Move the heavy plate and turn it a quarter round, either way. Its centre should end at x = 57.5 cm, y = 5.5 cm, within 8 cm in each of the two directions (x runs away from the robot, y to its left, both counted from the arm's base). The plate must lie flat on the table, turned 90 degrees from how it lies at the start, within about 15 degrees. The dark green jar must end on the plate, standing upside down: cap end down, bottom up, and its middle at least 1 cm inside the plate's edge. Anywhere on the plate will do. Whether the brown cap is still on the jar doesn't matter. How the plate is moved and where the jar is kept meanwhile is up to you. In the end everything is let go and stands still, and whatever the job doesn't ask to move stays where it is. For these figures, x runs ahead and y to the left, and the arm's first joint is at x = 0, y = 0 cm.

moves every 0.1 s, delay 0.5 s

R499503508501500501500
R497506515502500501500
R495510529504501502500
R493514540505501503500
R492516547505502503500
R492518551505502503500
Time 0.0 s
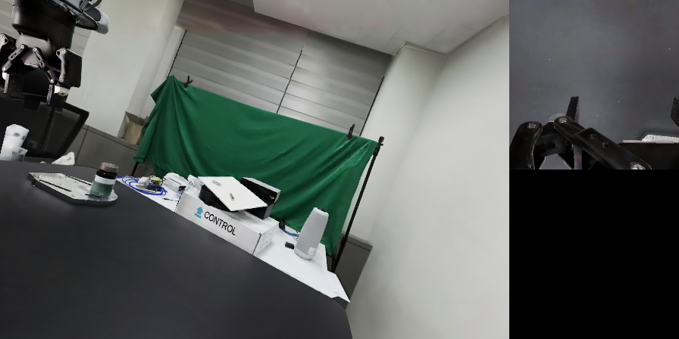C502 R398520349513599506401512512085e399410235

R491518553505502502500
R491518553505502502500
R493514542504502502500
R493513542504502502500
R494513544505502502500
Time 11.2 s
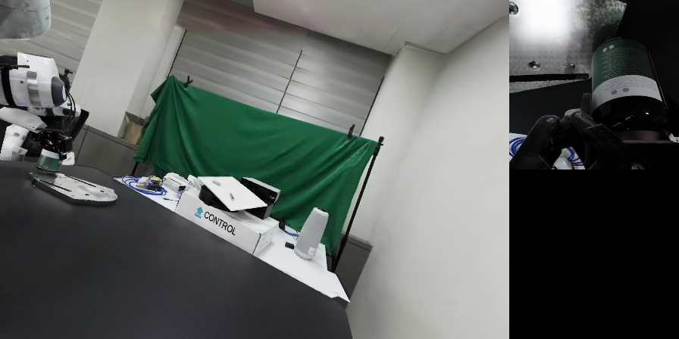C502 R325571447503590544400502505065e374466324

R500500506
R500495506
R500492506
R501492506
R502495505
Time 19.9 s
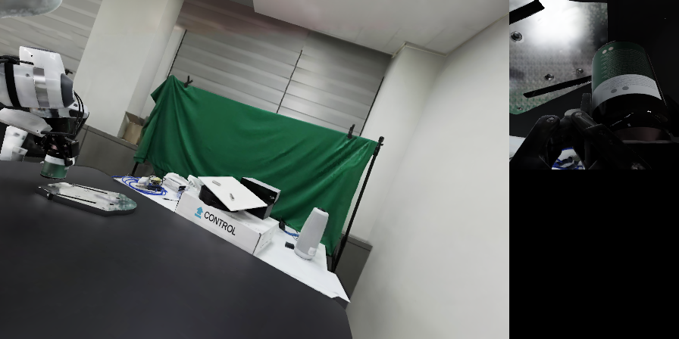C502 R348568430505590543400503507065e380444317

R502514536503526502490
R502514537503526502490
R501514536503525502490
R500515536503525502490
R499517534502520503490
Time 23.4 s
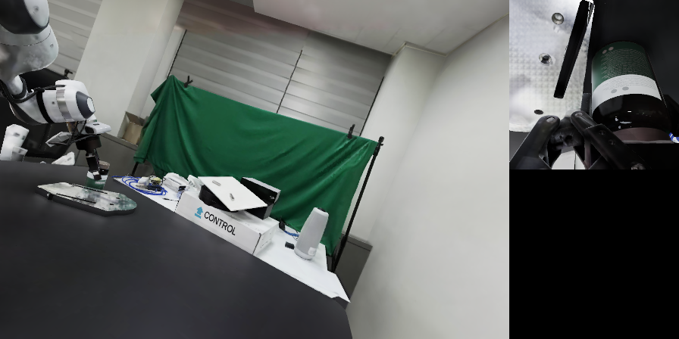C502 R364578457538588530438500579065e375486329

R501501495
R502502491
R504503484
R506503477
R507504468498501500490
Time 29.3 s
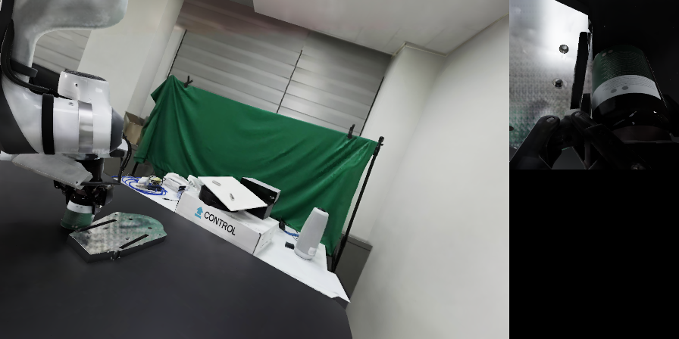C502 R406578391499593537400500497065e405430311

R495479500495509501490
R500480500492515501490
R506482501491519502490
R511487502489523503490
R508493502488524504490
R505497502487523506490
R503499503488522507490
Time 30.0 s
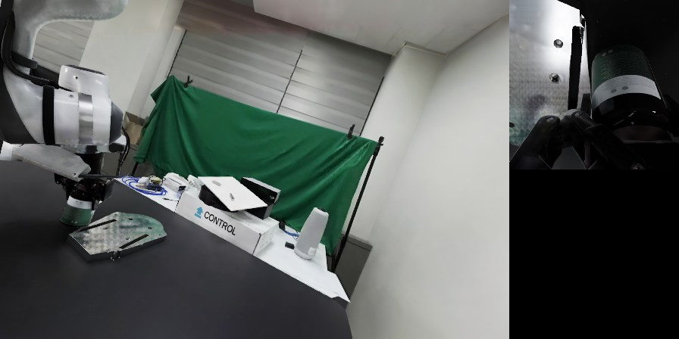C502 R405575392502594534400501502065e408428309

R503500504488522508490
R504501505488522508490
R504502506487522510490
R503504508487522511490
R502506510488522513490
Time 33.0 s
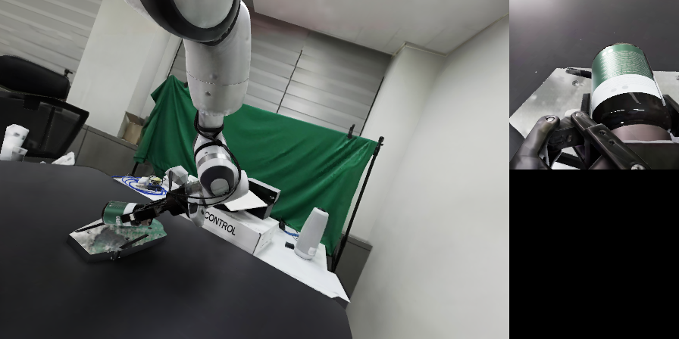C502 R432574398420558486485504599064e456463315

R498508512502505512490
R498509511502505510490
R497508510502505508490
R496505510502505508490
R495504509502505507490
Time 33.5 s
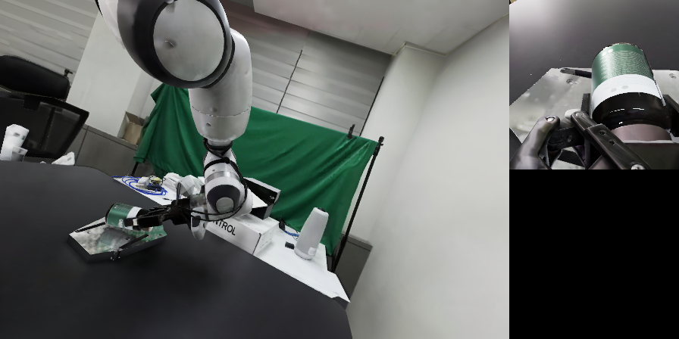C502 R433577400413548486486503599064e459475316

R495504509502505507490
R495504508502505507490
R495504508502505506490
R496505506502504506490
R498504504502503504490
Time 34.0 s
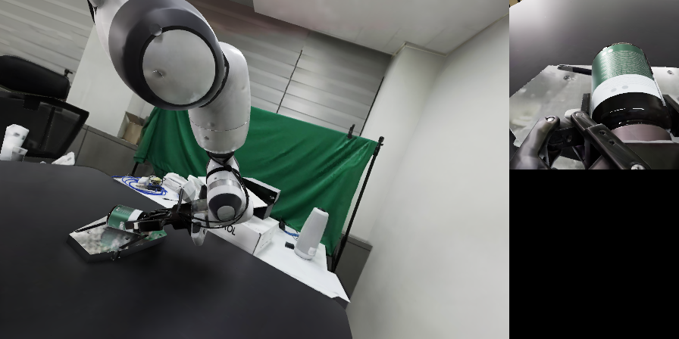C502 R434578400411544486486503599064e460481317

R500502503
R501503501
R500503500
R500503500
R499503500
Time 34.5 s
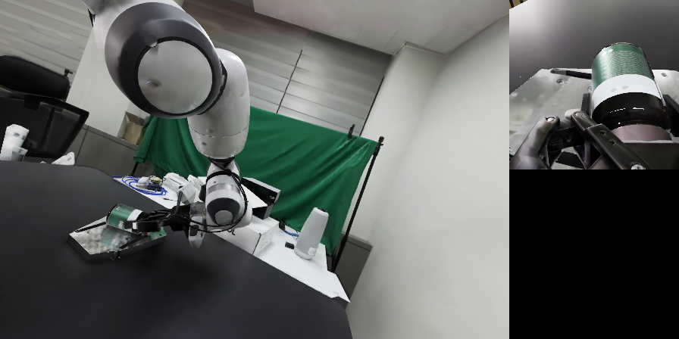C502 R433579402409540490489501599064e460483317

R499503500
R499503500
R499503500
R499503500
R500503500
R500503499
R500503499
R501503498
R501503498
R501503498
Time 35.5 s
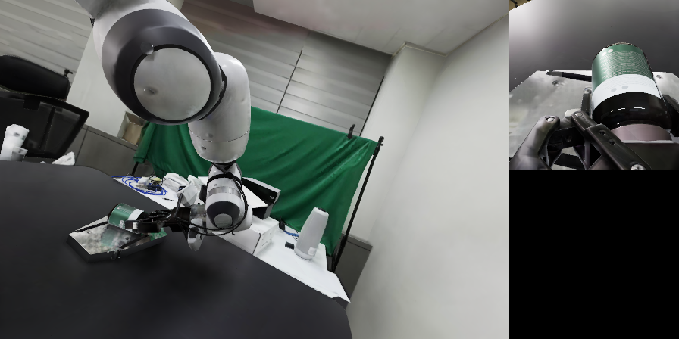C502 R433578403408538492491500600064e461484316

R501503498499499499520
R501503498499499499520
R501503498499500499520
R501500498499499500513
R499495499
R500494499
R500494499
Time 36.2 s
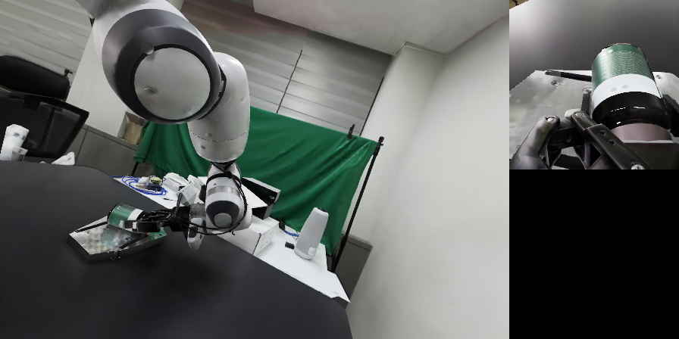C502 R432579403408539491491500600068e461484317

R500494499
R500494499
R500496500
R500498500
hold
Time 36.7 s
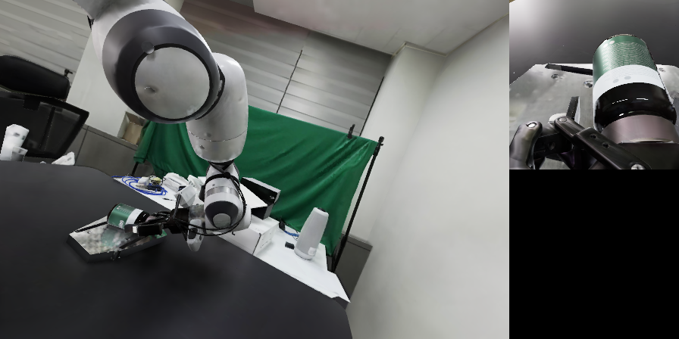C502 R433581403409540491490501600084e460485317

R501500500500501498500
R501500500500501495500
R501500500501501488500
R500499500502501481500
R499496497502500475500
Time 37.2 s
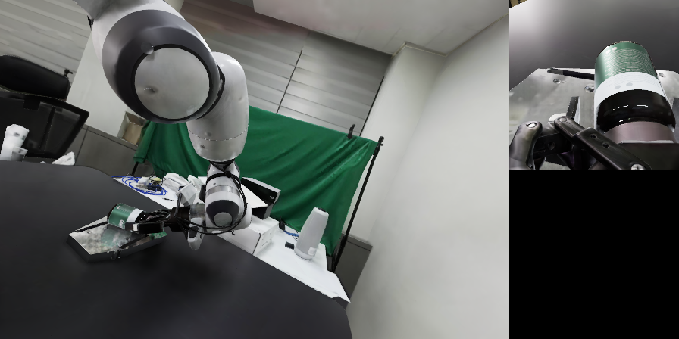C502 R432579403409539490489500599084e460484317

R497493493501500472500
R497492489501499470500
R499494485500500468500
R501496483500500468500
R503497482500501468500
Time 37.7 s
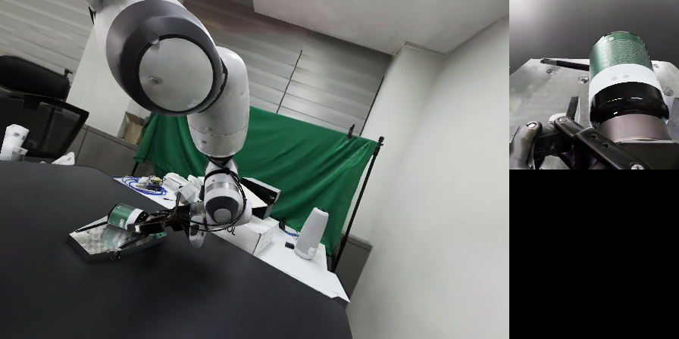C502 R434581405412547493491499600084e459480317

R505498483501501469500
R506497484501501469500
R507497484502501469500
R507496486502501469500
R508495486502502469500
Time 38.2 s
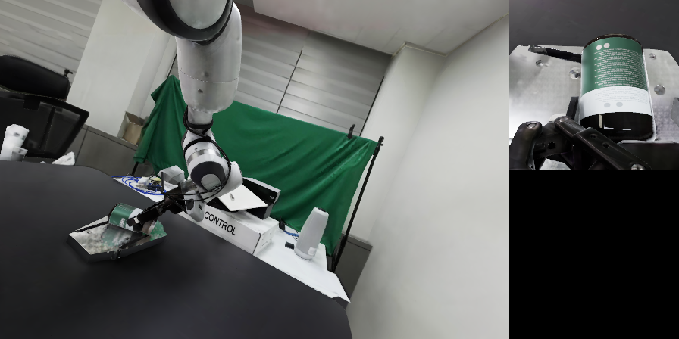C502 R432580407433574494490498599084e452460317

R508494487503502470500
R508494489503502470500
R508493489504502471500
R508493490504502471500
R508492491505502471500
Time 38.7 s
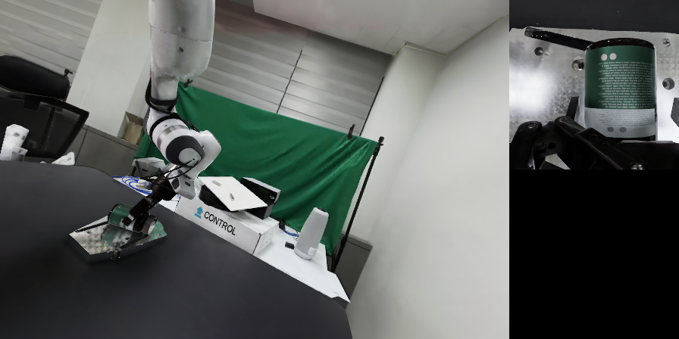C502 R432581406463593496489500599084e438446317

R508491492505502472500
R508491494505501472500
R508490495505501474500
R508490497506501475500
R508492498505501480500
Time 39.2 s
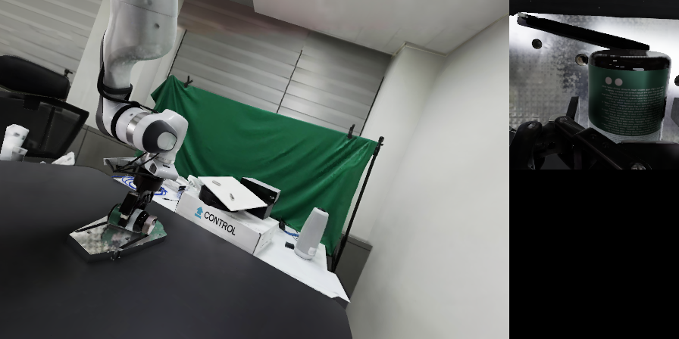C502 R432583404499600498489502599084e421440318

R508494500505501485500
R509495501504501491500
R510494501503501495500
R511493502503501497500
R510492502503501498500
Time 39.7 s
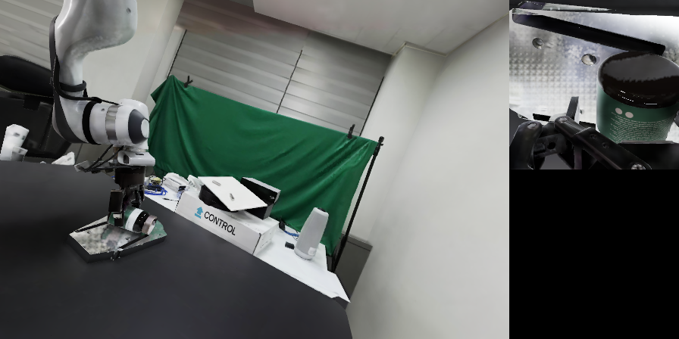C502 R433583403533595501490503599084e402440319

R508491503503501499500
R505493502
R501495500
R498497498
R497498496
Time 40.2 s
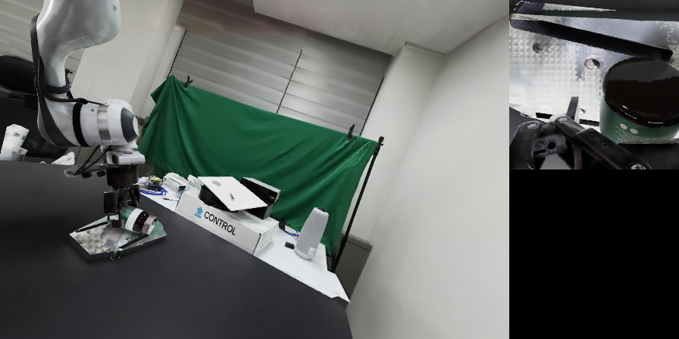C502 R433584402542591502490503599084e395441319

R498499496
R499498497
R500497498
R500497499
R500498499
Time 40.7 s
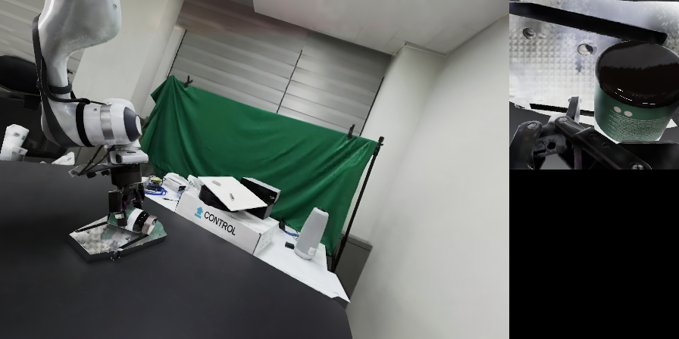C502 R435582404543590504490500600084e394441319

hold
hold
hold
hold
hold
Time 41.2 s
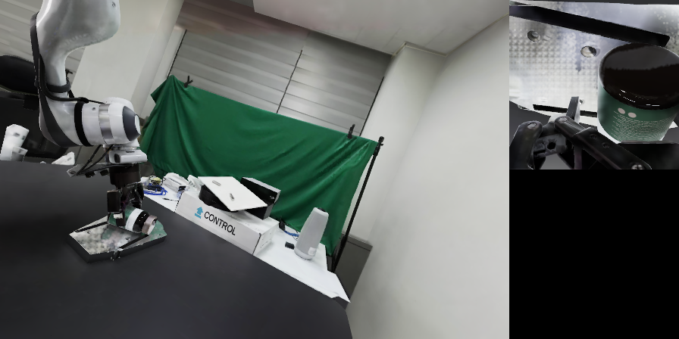C502 R435582403543590504491500600084e394441319

R500501501500500500460
R500501501500500500460
R500501501500500500460
R500501500500500500460
R500501500500500500460
R500501500500500500460
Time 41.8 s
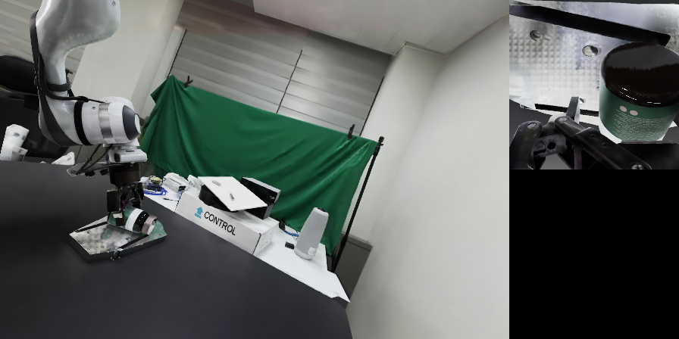C502 R435582402542590504491500600084e394440318

R500501500500500500460
hold
hold
hold
hold
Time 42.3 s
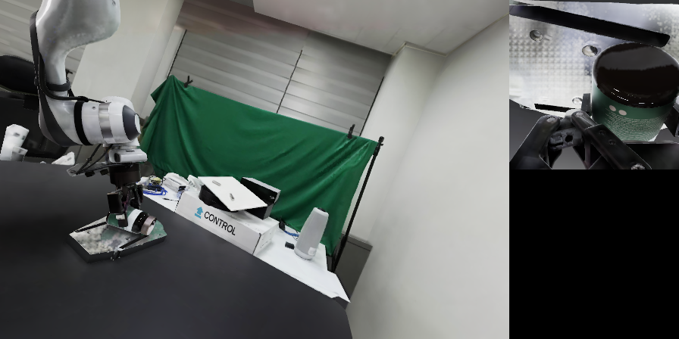C502 R435581403542591504491500600064e395440318

R500498501500500502490
R500496501500500503490
R499491501499500510490
R498486501498500516490
R497481501498500523490
R497477501498500526490
R496474500498500527490
R496473499497500527490
R493474500497500527490
R492475502497499527490
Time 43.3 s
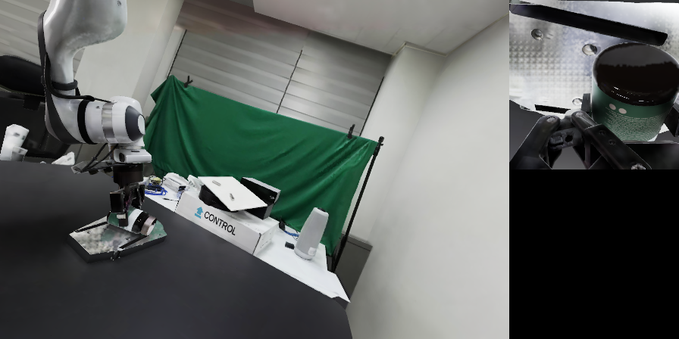C502 R434581403534594503491501600064e399439318

R491477505498499527490
R491479506498499527490
R492482507498500527490
R492484509498500528490
R492488511499500528490
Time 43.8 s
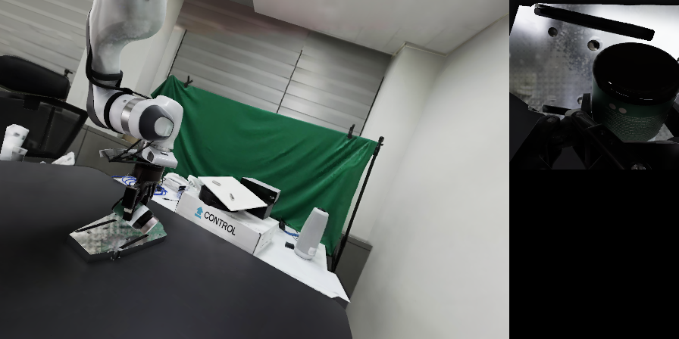C502 R435575401501600499492501600064e417434314

R492492513499500529490
R493495514499500529490
R493496515499500530490
R493497516499500530490
R494497516499501530490
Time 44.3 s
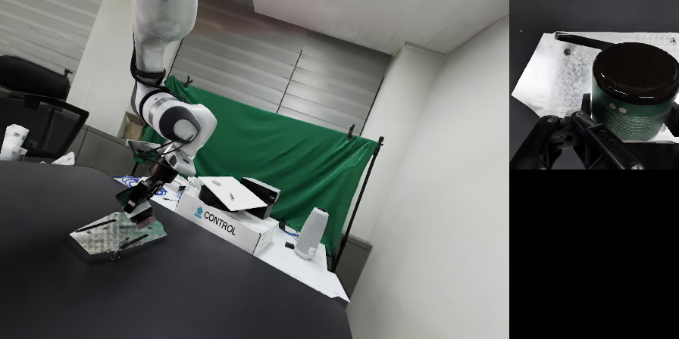C502 R433569399469595496492502600064e430434311

R494498516500501530490
R495498516500501530490
R495499516500501530490
R496500516500501530490
R497501516500501524490
